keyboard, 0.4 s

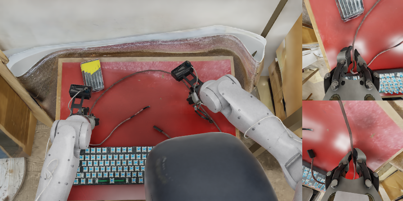R 146 1236 436, -23 92 31, 80 0 60, 5. L -212 1241 360, 4 88 47, 100 1 -9, 4. Camera 1284, 0 95 32, 100 0 0

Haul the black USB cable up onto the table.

R> d1 f13 k1 l1 x5 L> a3 f10 k2 x4
